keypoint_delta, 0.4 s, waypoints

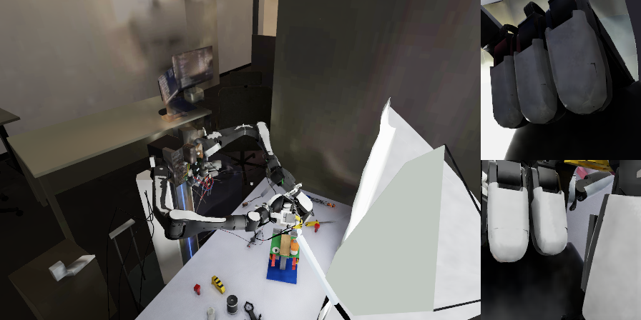R 242 849 885, 71 69 -14, -27 8 -96, 15, tips 34 94 73, 35 53 77, 22 77 10, 38 76 -3, 52 74 -17. L 253 952 965, -32 61 -73, 94 27 -18, 14, tips 33 -88 72, 34 -47 74, 21 -71 12, 36 -70 -1, 51 -70 -13. Camera 1092, 0 53 85, 100 0 0

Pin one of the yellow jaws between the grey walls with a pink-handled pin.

R502511504502495484513490512t500500500i500500500 L500500500487496503514504498t500500500i500500500
